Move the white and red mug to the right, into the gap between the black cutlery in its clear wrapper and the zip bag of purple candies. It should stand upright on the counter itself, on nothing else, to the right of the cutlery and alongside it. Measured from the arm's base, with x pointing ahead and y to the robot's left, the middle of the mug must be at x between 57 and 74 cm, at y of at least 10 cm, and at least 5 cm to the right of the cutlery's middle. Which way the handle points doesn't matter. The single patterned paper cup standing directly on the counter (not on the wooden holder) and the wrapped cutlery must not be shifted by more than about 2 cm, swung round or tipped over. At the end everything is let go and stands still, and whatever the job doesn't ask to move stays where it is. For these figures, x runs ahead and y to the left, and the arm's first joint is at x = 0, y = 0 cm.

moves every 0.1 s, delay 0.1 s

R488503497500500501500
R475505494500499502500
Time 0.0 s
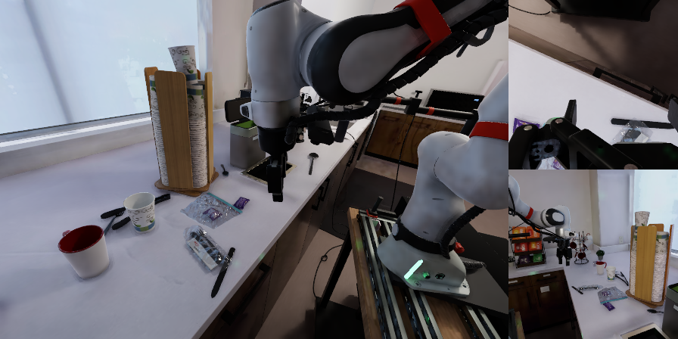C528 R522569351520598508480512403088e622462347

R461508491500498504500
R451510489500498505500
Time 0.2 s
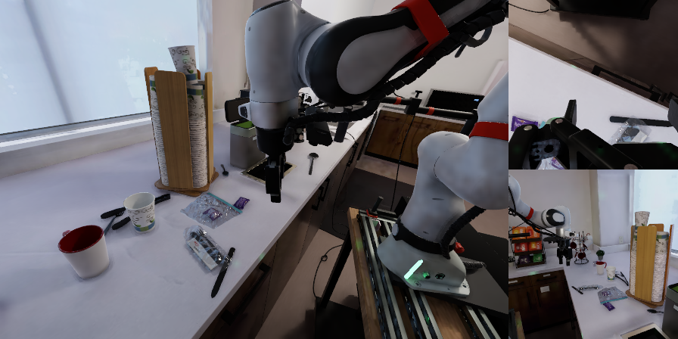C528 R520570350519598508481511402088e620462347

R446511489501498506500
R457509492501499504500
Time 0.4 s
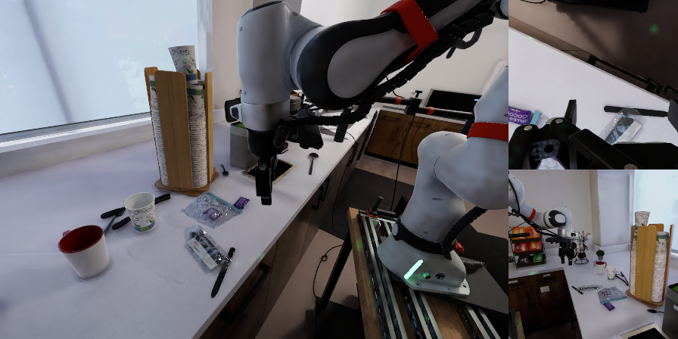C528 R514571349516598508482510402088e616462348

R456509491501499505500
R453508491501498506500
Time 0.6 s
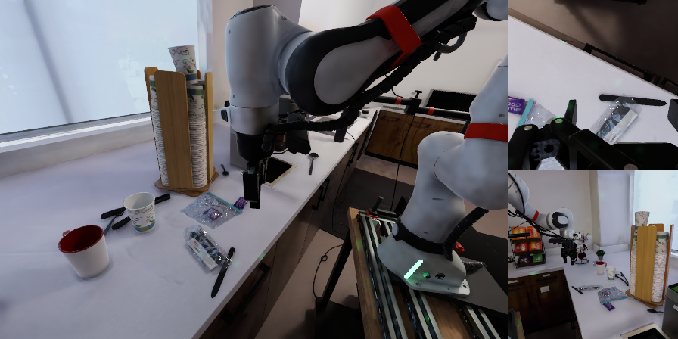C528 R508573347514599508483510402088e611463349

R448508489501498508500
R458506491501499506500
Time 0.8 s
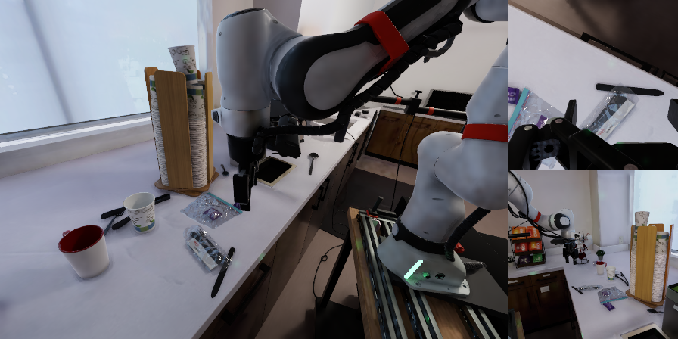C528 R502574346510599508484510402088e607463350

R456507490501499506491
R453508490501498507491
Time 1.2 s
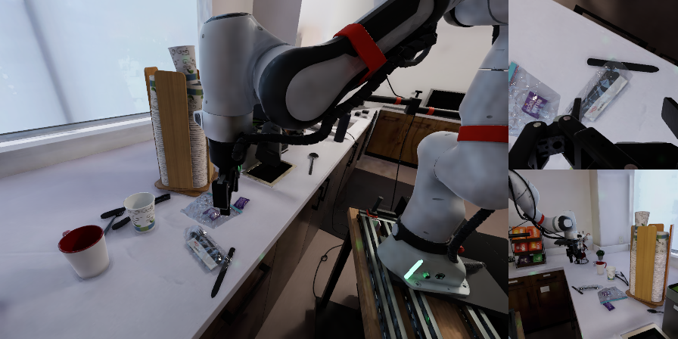C528 R491577344503600509486509401079e600465351

R457508490501498507492
R453508489501498508492
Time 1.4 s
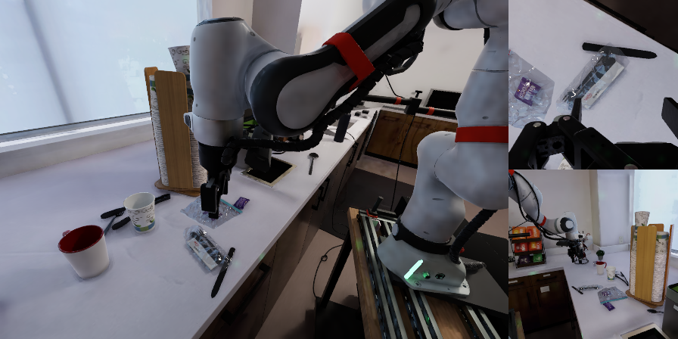C528 R485578343500600509487509401079e596466352

R447508488501498510492
R457507490501498508500
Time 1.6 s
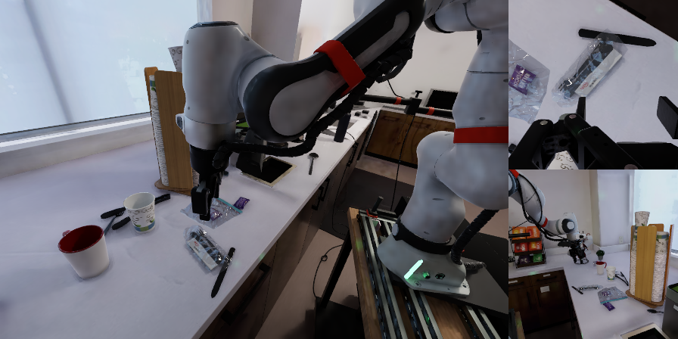C528 R479579342495599509488509401071e592468352

R456508490501498508492
R453508490501498508492
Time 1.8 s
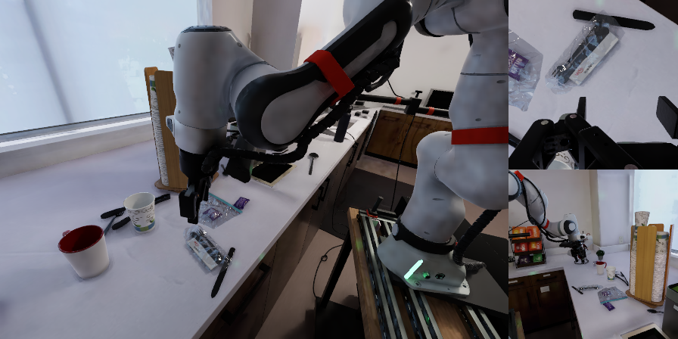C528 R474581340491599509490509401070e589469353

R448508489500497510494
R457507491500498508500
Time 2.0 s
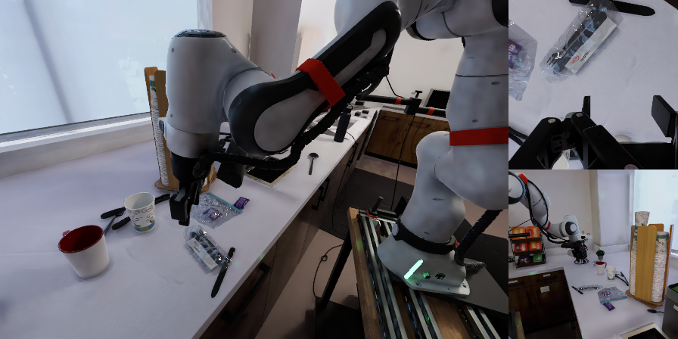C528 R468582339487599510491508401063e585471353

R455508492500498508493
R452508492501498508493
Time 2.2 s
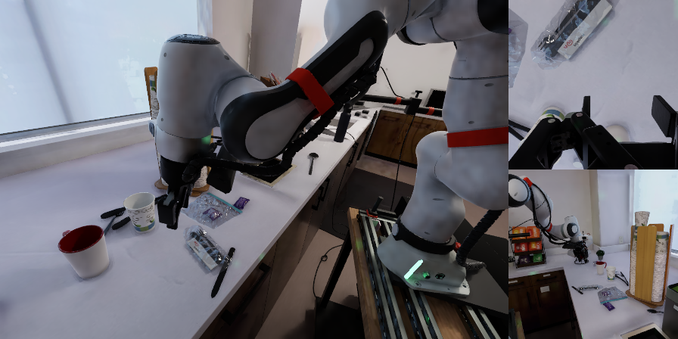C528 R463583337483598509492508401063e582473353

R446508491501498510493
R456507492501499508500
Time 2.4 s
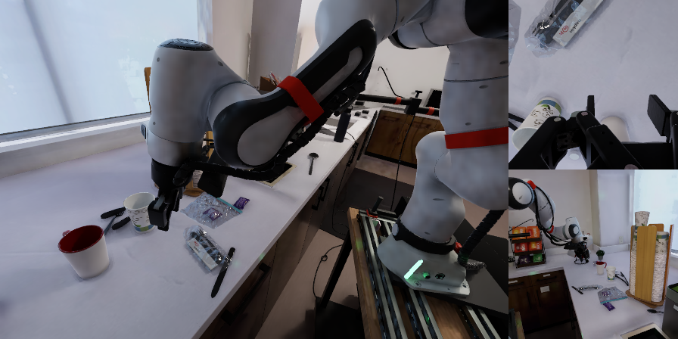C528 R457584336479597509494508400056e579475354

R454508491501498508495
R451508491501498508495
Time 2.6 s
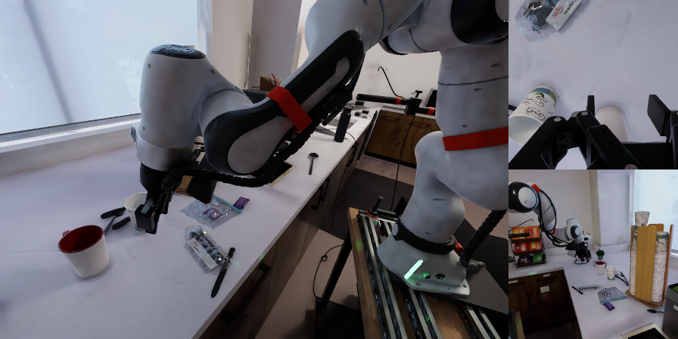C528 R452586335476597509495508400056e575478353

R445508490501498510495
R455506493500499508500
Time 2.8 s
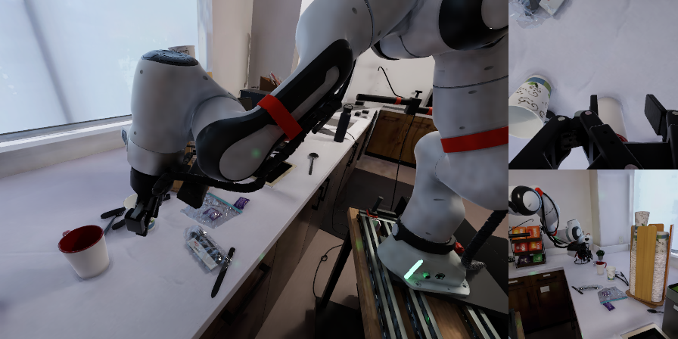C528 R446587334472596509496508400051e572480353

R453508492500499507500
R450508492501498508500
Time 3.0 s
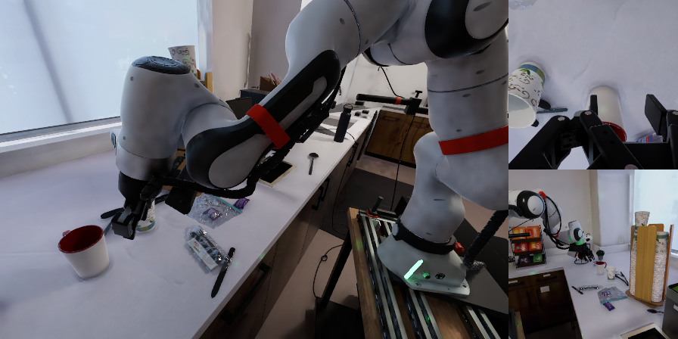C528 R440588332469595508497507400051e568484353

R446507491501498509500
R454506492501499507500
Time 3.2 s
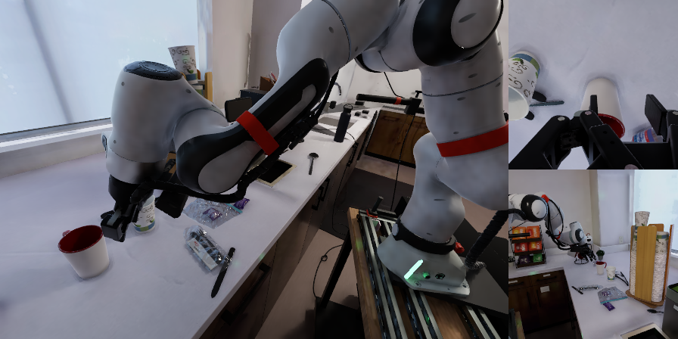C528 R435589331466594508498507400051e565487353

R457507492501499506500
R459505494501499506500
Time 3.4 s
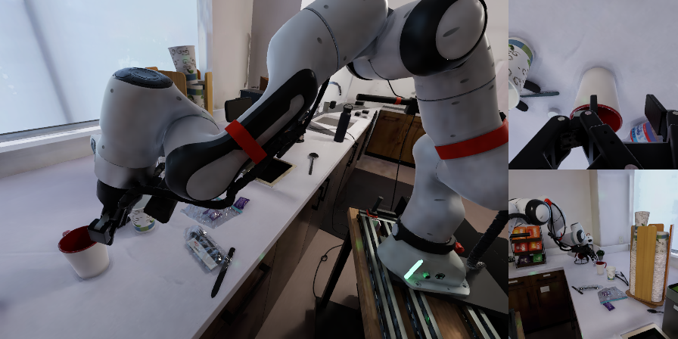C528 R430591330463593507499507400051e562490352

R461503494501499506500
R465503495501499505500
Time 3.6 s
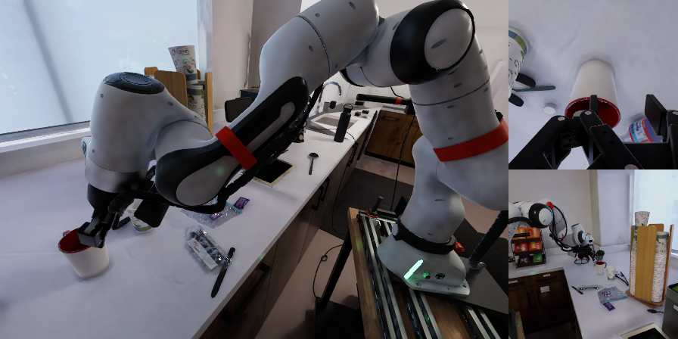C528 R426592329462592507499507400051e559494352

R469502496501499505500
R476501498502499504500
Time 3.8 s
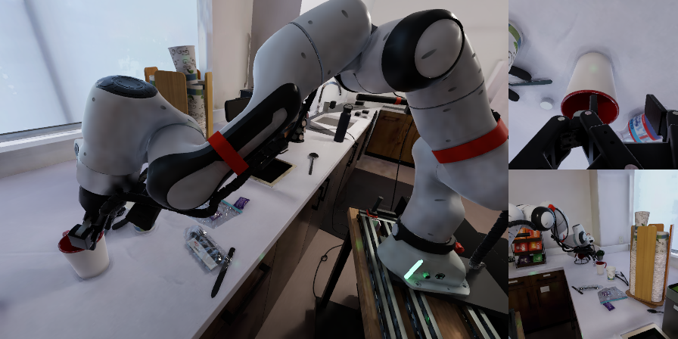C528 R422592328460592506499507400051e557496351

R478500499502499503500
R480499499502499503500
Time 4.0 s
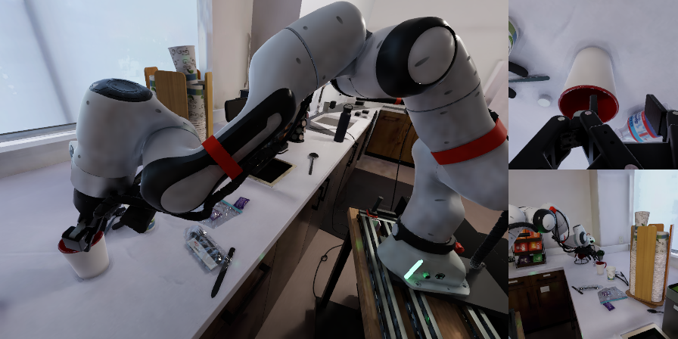C528 R420593328460591506499507400051e556499351

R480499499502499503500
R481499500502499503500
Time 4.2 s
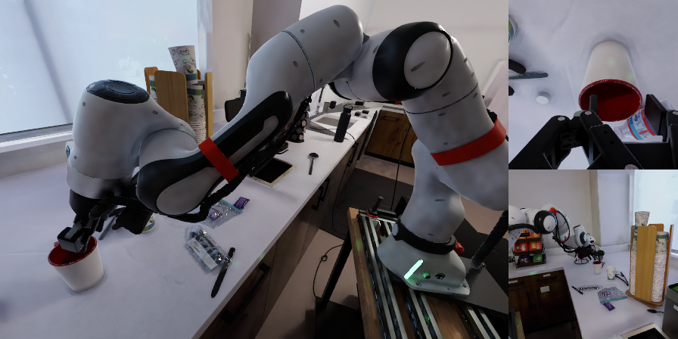C528 R418593327459591506499506400051e555500351

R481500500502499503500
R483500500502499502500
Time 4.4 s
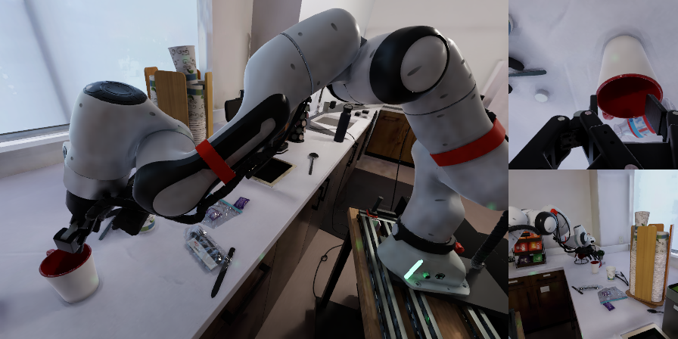C528 R417593327458591506499506400051e554501350

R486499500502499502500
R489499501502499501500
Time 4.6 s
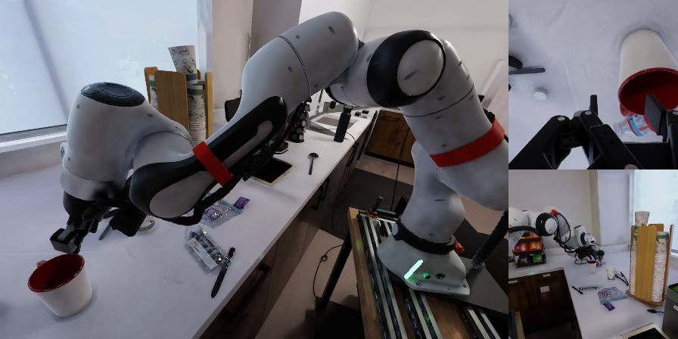C528 R415594327457590506499506400051e553502350

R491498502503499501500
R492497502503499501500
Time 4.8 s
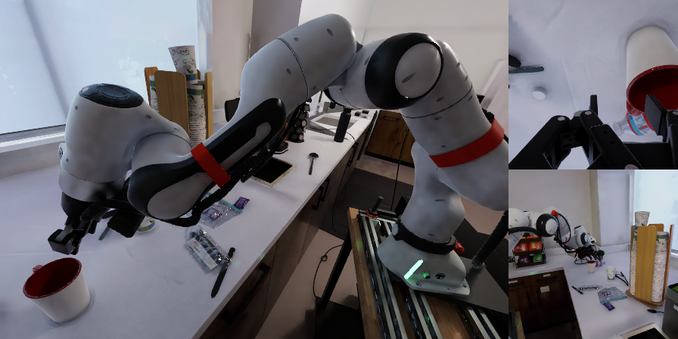C528 R415594327457590506499506400051e553503350

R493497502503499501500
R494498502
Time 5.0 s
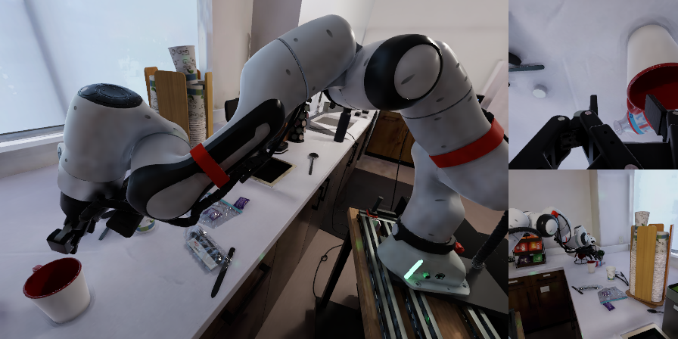C528 R414593327457590506499506400051e553504350

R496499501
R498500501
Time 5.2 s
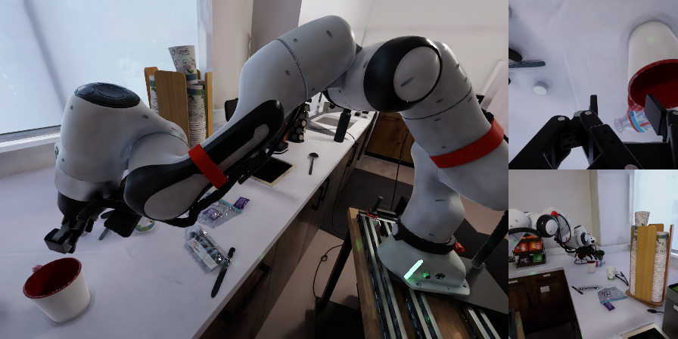C528 R413593327456590507499508400051e552504349

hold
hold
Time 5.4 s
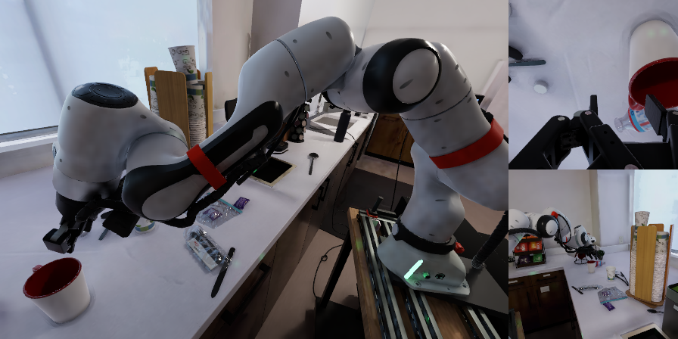C528 R412593327456590508499508400051e552505349

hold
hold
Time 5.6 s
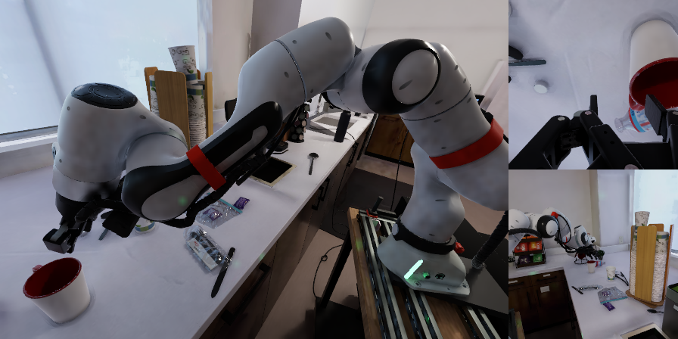C528 R412593327456590508499508400051e552505349

hold
R502501489
R504502479500500501500
R505504465500500502500
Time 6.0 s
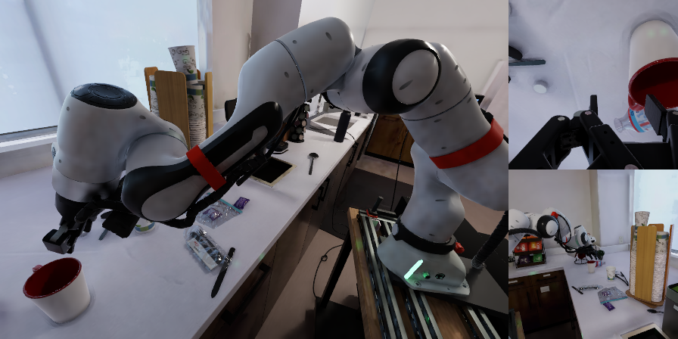C528 R413593326456590508500509400051e552505348

R506505456499501503500
R505505458499501504500
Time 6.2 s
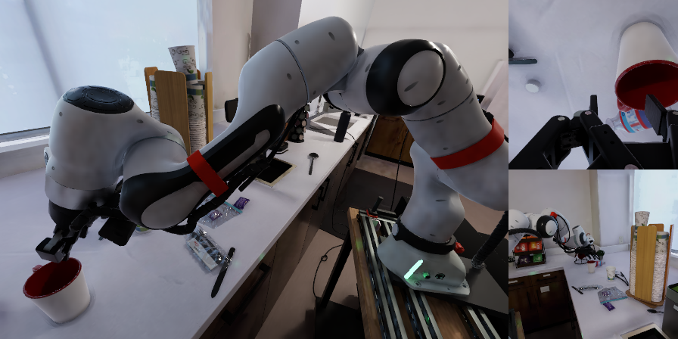C528 R413594321456589508501509400051e552505346

R502509459498502504500
R498513460498502505500
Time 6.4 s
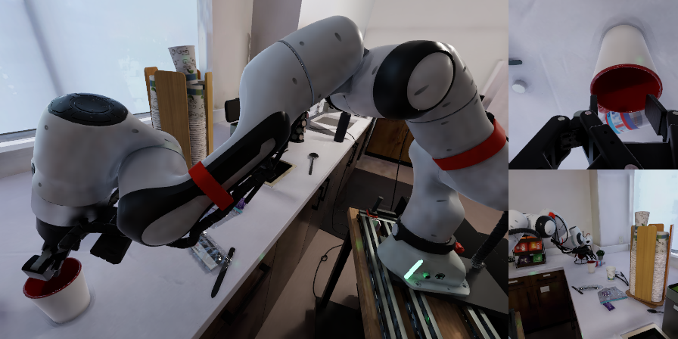C528 R415595314455589508502510401051e552505343

R495512472498502505500
R488519481498502504500
